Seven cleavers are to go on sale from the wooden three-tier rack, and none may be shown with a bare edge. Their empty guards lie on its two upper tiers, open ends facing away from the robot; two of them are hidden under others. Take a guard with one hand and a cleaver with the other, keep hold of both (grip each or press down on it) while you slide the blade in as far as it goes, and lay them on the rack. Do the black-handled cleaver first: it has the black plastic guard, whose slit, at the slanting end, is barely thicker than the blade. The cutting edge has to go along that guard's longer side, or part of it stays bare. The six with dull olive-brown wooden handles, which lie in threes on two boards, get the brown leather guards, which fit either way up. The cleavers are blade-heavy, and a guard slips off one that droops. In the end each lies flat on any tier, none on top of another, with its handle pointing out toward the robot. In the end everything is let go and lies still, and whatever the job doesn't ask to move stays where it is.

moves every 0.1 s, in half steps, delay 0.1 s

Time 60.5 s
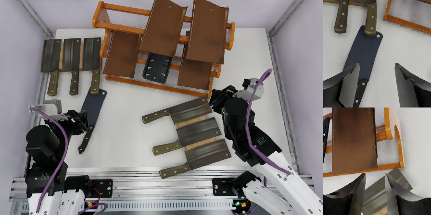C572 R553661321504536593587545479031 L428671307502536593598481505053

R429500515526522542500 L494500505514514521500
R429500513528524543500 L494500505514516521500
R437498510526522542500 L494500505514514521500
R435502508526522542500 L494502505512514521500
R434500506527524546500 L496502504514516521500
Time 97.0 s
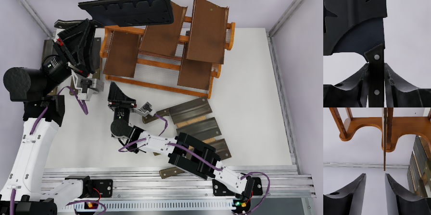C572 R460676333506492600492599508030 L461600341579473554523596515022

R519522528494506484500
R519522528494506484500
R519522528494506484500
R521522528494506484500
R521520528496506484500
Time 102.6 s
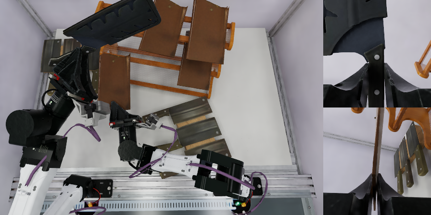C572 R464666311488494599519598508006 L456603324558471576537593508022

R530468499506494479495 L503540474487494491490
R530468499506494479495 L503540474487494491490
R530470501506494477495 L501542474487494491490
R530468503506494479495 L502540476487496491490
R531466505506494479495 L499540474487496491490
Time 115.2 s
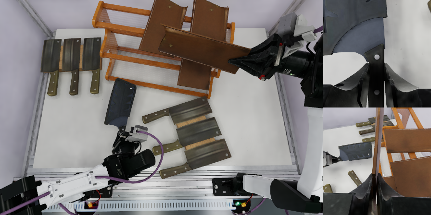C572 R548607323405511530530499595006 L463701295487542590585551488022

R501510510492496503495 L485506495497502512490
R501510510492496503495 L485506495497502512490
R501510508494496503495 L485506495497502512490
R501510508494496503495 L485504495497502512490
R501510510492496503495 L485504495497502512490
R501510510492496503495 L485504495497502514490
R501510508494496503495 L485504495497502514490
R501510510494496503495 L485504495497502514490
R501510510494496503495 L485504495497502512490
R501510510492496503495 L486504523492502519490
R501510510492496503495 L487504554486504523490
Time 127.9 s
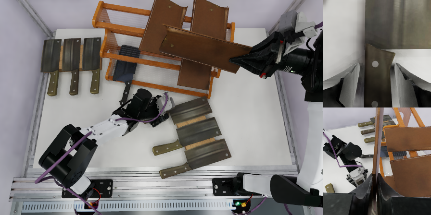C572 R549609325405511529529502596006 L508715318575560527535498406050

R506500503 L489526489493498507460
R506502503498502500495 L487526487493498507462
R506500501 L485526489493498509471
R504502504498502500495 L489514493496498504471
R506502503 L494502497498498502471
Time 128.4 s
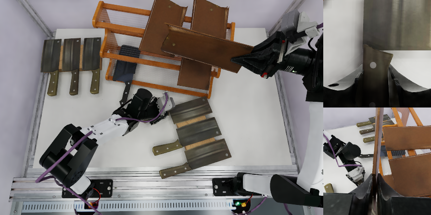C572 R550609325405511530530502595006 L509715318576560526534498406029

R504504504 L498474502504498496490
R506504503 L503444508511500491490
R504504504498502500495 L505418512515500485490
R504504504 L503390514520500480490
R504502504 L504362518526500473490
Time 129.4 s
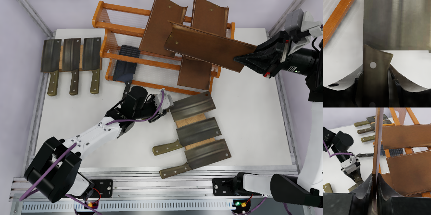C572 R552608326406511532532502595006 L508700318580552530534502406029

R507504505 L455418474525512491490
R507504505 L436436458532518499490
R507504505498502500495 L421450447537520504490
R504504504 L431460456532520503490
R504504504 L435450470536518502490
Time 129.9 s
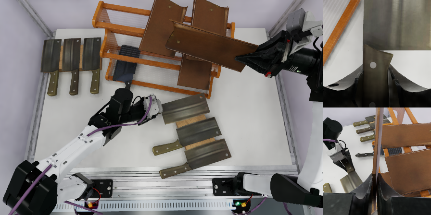C572 R553608326406511533533502594006 L498691313581550532529514405029

R504504504498502500495 L434440484542518502490
R504504504 L437442488540516500490
R504504504 L435432494542514500490
R504504504 L440428498542514498490
R504504504 L440428502542514498490
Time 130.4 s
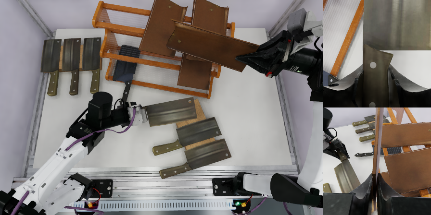C572 R553608326406511534534502594006 L484681312580547537521536409029

R504504504498502500495 L440420508544512498490
R504504504 L443412514544512496490
R504504504 L447404517546512496490
R504504504 L452392523548512495490
R502504504 L454382527552512493490
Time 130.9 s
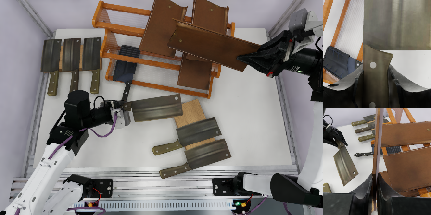C572 R554608326407511534535502594006 L471674316579542544520551416029

R502502504 L458380526552514493490
R502502504 L458380526552514493490
R502502504498502500495 L460382526550514495490
R502504504 L462386526548514495490
R502504504 L465392528546514496490
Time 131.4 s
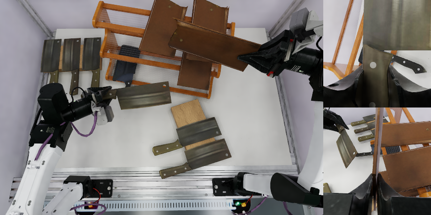C572 R554608327407511534535502594006 L461659323579531553519570431029

R502504504 L463400530544514496490
R502504504 L461402532544512496490
R502504504 L461394534548512497490
R502504504 L461388534550512499490
R502504504 L461386534552512501490
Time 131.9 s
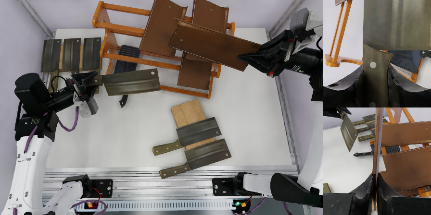C572 R555608327407511535535502594006 L450645332580519556519582446029

R500504502 L459386534550512501490
R498504502 L459388534549510503490
R498504502 L457390532549508503490
R498504502 L472410519539508504490
R496504500 L472412519537506504490
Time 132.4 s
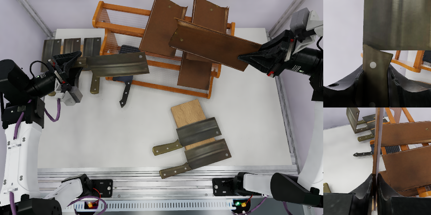C572 R555608327407511535535502594006 L442631341582506558516593466029

R494504501 L470412523533506505490
R494504501498498500495 L459402532537504504490
R496504500 L464422524528500503490
R492504499 L464424524526498503490
R490504497 L468420525526498503490
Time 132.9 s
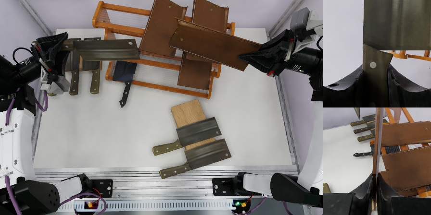C572 R555608327407511535535502594006 L437621347583500556513597480029

R487504495498496500495 L467412529528498503490
R483504494 L467416533528494503490
R479504494498494500495 L473432529524492502490
R479504492498494500495 L478438524522494502490
R483504494 L483448514516492500490
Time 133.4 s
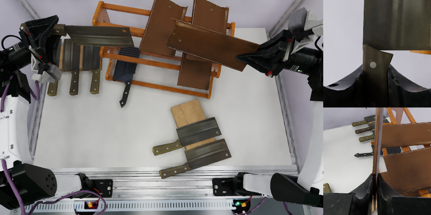C572 R553608326406511533534502594006 L434611353585495553510599494029

R483504494498494500495 L494456505512494499490
R481504492498494500495 L502464498508496497490
R477504492498494500495 L508466495506496497490
R477504490498492500495 L510468495506496497490
R483504494 L508472497504496496490
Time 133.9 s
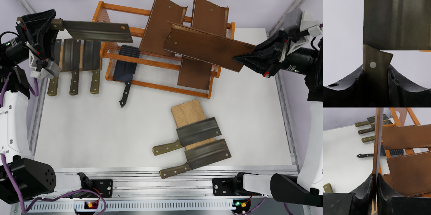C572 R550608325405511530531502595006 L434608355586493551508600500029

R483504494 L510472497504496496490
R483504494 L508470497504496496490
R481504492498494500495 L506470497504494496490
R485504493 L504472498504494496490
R491504495 L500472498504492496490
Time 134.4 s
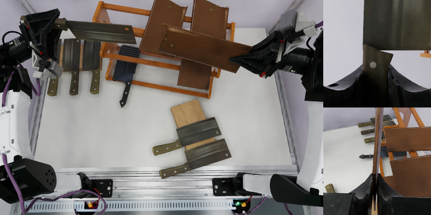C572 R548608325405511528528503596006 L437608354587493549508600500029

R494504497 L496472498504492496490
R494504497 L494472499502492496490
R494504497 L494472499502492496490
R494504497 L494472499502492496490
R494504497 L494474499502492496490
R494504497 L494476501502492496490
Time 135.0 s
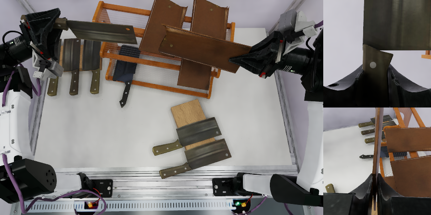C572 R548608325405511528528503596006 L437607354587493549508600501029

R494504497 L494478501502492496490
R496504498 L494480501499492494490
L494482501499492494490
L494482501500492496490
L494480501502492496490
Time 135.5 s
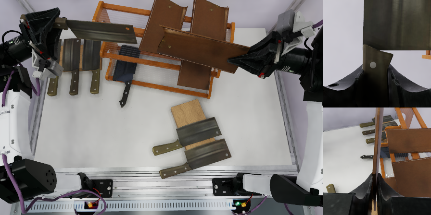C572 R547608324404511527527503596006 L437607354587493549508600500029

L492480501502490496490
L492480501502490496490
L492480501502490496490
L494482501502492496490
L494480501502492496490
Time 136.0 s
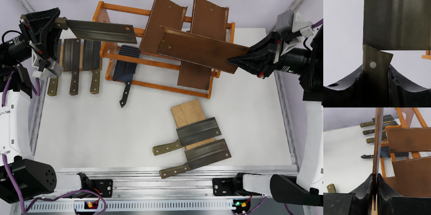C572 R547609325404511527527503596006 L437607354587493549508600500029

L494482501502492496490
R496494496506500499495 L508482499502494496490
R491492495510498497495 L520480498502498496490
R493490495510498497495 L520480498
R493482493514498497495 L522482498502500496490
R495480492514498497495 L516482498
R495478492514498497495 L514482497502496498490
R493476491514498499495 L514482497504496498490
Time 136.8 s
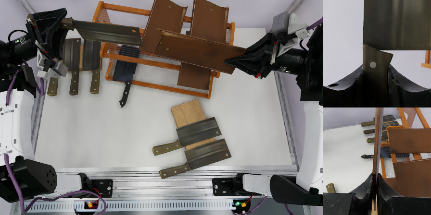C572 R546610324404511525525502597006 L442607354589493545509600499029

R493476493514498499495 L512480497504496498490
R493478493514498499495 L512478497504496498490
R495478494514498499495 L510480497504496498490
R497480494512498499495 L508478497506496497490
R499480494510500499495 L506480497504494498490
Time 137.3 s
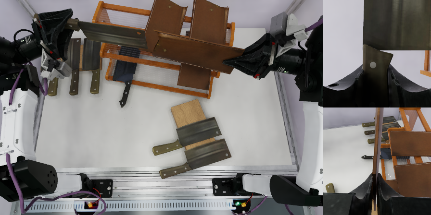C572 R544609324403511523524499597006 L446607353590493542509600498029

R499480494510500499495 L502480498504494498490
R499480494510500499495 L498480500504492498490
R499480494510500499495 L496480500504492498490
R500480496510500499495 L494480501504492498490
R502480496510500499495 L494480501504492498490
R502480496510500499495 L494480501504492498490
R502480496510500499495 L494480501504492498490
R502480496508500499495 L494480501504492498490
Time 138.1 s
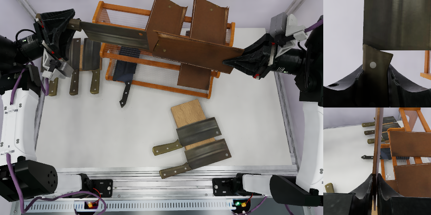C572 R544609324403511523523499597006 L447607353591493542509600498029

R502480496508500499495 L494480499504492498490
R502484496508500499495 L496484498504494498490
R500492498 L498488496
R500494498 L501490494
R500494498 L501490492
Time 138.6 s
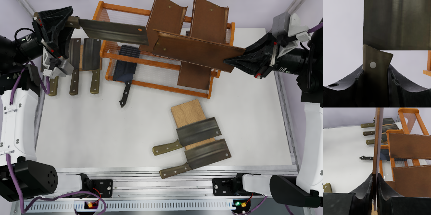C572 R544607323403511523523496597006 L446606354589491544510600500029

R500494498 L501490492
R500494498 L501490492
R500494498 L501490492
R500494498 L501490492
R502494498 L501490492
R500494498 L501490492
R500494498 L501492492
R500494498 L501492492
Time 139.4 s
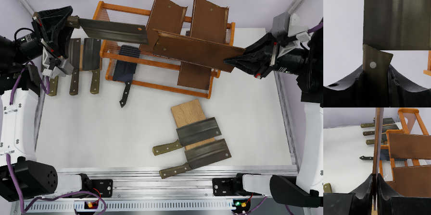C572 R544607323403511523523496597006 L446605354589491544510599500029

R500494498 L502496496
R500494498
R500494498 L500506502
R502496498 L500506502
L500506502
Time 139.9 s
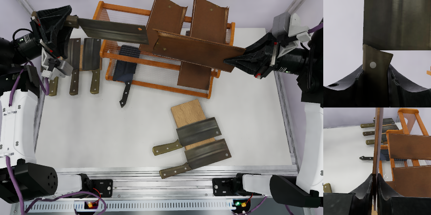C572 R544607323403511523523495597006 L446603353589491544510600501029

L500506502
L500506502
L500506502
L500506502
L500506502
R506492499498504502495 L508506501498502500490
R514484501498506502495 L518506498498504500490
R516478500500508502495 L524506498498506500490
R516476502500508502495 L524506498498506500490
R506484499498504502495 L526506497498506500490
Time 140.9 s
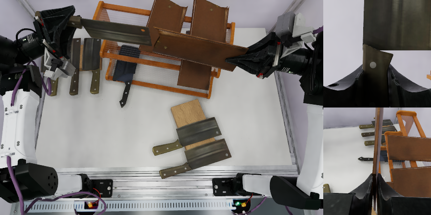C572 R545604322404510525524493597006 L449603352590490542510599501029

R496492496496500502495 L528506495498508500490
R490498497496498500495 L532506495498508500490
R490500497496498500495 L533506493498508500490
R488502497496496500495 L531506493498508500490
R486510499492496501495 L529506493498508500490
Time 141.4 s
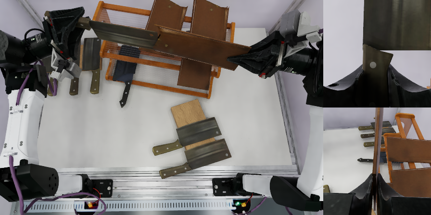C572 R544602321404509525524492597006 L456603351593490537510599501029

R490510501492498501495 L518506496
R490510501492496501495 L516508496498504500490
R490510501492496501495 L514508497498504500490
R490512501492496501495 L516508496
R490512501492496501495 L518506496498506500490
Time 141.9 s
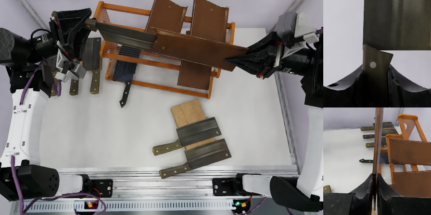C572 R543602321403510523522492597006 L460603350594490534510599500029

R490512501492496501495 L516506496
R490512501492496501495 L516508496498506500490
R490512501492498501495 L514508497
R492512503492498501495 L510508497
R494512505492498501495 L504508500
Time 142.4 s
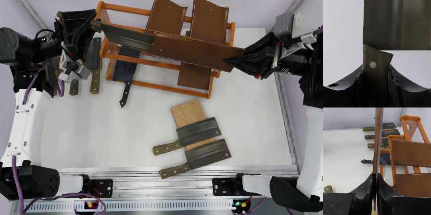C572 R542602320403510521521492598006 L463603349594490531510599500029

R497512506492500501495 L500508500
R497512506492500501495 L500508500
R496512504492500501495 L500508500
R496512504492500501495 L500508500
R497512506492500501495 L500508500
R497512506492500501495 L500508500
R497512506492500501495 L500508502
R497512506492500501495 L500508500
R497512506492500501495 L500506500
R497512506494500501495 L500506500
R499510506 L500506500
R498510504 L500506500
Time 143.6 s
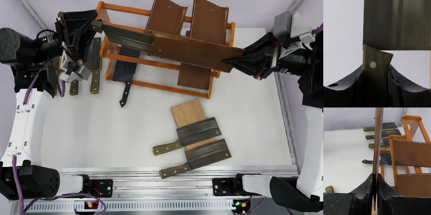C572 R541603320403510521521494598006 L463603349595490531510599500029

R500506504 L500506500
R500506504 L500506500
R500506504 L500506500
R500506504 L500506500
R500506504 L500504500
R500506504 L500504500
R500504504
R500504504
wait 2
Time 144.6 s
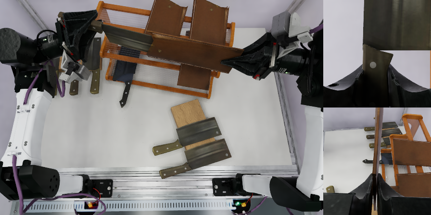C572 R541603320403510521520495598006 L463604349595490531510599500029

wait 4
R492502505 L510502495498498502490
R482502506 L519500490
R467504511 L536498480496492502490
R455502514 L549492471496488502490
R447498517 L561490470498488502490
R445494517 L566494473498492502490
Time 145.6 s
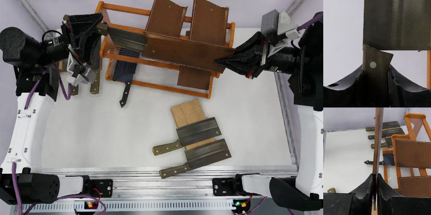C572 R535605322403510520520498598006 L469603346594492534510600498030

R446496519 L565502482
R450500521 L559508490
R464502520 L542510496
R468502519 L534508497
R471500515 L529504493
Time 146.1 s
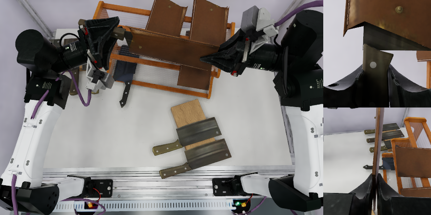C572 R528605323403511522521498598006 L478603343593493535509600497029

R473498513506498501495 L529500491
R475496510506496501495 L529498489
R475494510506496501495 L527496487
R477496510506496501495 L523496488
R481494508506496501495 L519496488
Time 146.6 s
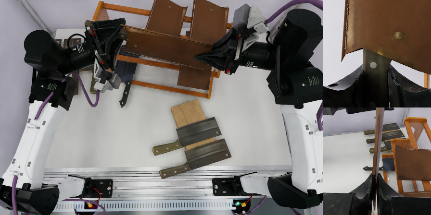C572 R525606325403511522522499597006 L481604343593493537509600495029

R484490504508496501495 L517492488504504502490
R492490499508494501495 L511492489506504501490
R498490498508494501495 L503492490506504501490
R500490496508494501495 L501492490506504501490
R500490496508494501495 L501492490506504501490
R498490496508494501495 L503492490506504501490
R498490496508494501495 L503492490506504501490
R498490496508494501495 L503492490506506501490
R498490496508494501495 L503492490506504501490
R498490496508494501495 L503492490506504501490
R498490496508494501495 L505492489506506501490
R498490496508494501495 L503492490506504501490
R498490496508494501495 L503492490506504501490
R500490496508496501495 L503492490506506501490
R500490496506496501495 L503492490506504501490
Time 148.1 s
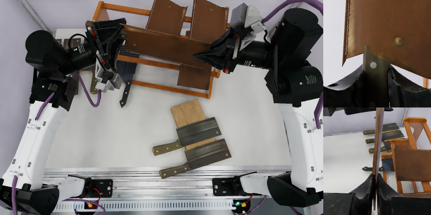C572 R524606326403511522522498597006 L481604343592494538509600495029

R500492496506496501495 L503494490504506502490
R500490496506496501495 L505494489504506500490
R500492496 L503494492504506500490
R500492496 L505496491504506500490
R500492496504496500540 L505496491504506500490
R500492496504496500540 L505496491502506500490
R500492496502498500540 L505494491502506502490
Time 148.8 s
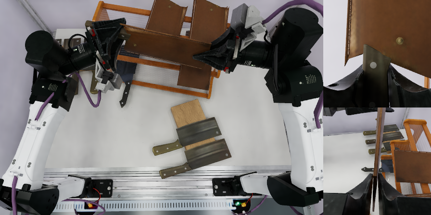C572 R524605325403510520519495598026 L481604343592494538509600496029

R502504504496504498515 L503488492506504499490
R505512510490508499510 L503486492506504499490
R505514512490510497505 L503482492510504499490
R505514512488510497500 L503482492510504499490
R505518512488512497500 L503482492510504499490
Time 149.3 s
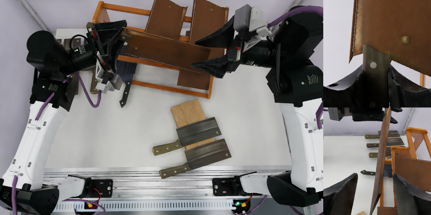C572 R524603324402508516515490598055 L482606343593495537508599493029

R505518512486512497500 L503482492510504499490
R505518512486512497500 L501466488514502499490
R505518512486512497500 L498452484520502496490
R513518509486512497500 L497454486518500496490
R521520508484512498500 L497456486518500496490
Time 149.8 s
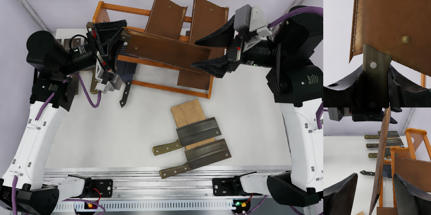C572 R524602324402508516515490598056 L482605343593494537508600495029

R538520502484512498500 L491464489514500499490
R552520497484512498500 L483468492512500499490
R564522492483514496500 L471472495510500499490
R565520482483512496500 L462474498508500499490
R569520487482516496500 L457476494503494490490
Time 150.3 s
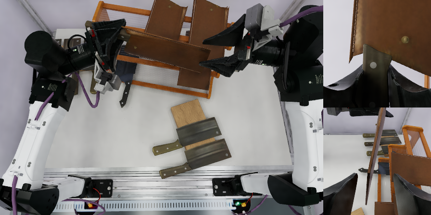C572 R530602325402507518517489598056 L480604343593493537508600497029

R574520497482520498500 L460478486496490482490
R571524507483526496500 L469486469489486469490
R565524510487528495500 L472486459486480459490
R553528507491530491474 L467488453485476451490
R547532505495532490474 L469486449487474447490
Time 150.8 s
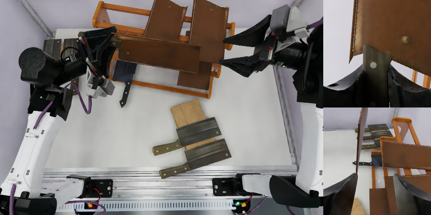C572 R542603326404508526525488596053 L474608339589487543520597488029

R537536508499536486480 L470494445486474443490
R532542515500540484500 L472502440486474441490
R522540524506542481500 L470508441486476441490
R519540528508544479500 L466510441488474441490
R515536527504538483500 L468494461493476452490
